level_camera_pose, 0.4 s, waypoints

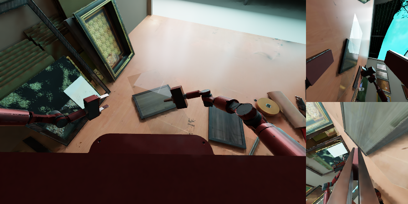R 109 779 544, -83 54 14, 39 75 -53, 0. L -315 723 497, 59 34 73, 21 -94 27, 92. Base. Camera 907, 1 83 56, 100 -1 0
R527695386417554514539575447000 L421681374559534573521406527092 B500500500

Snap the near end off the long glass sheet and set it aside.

R532702384424563513546568443000
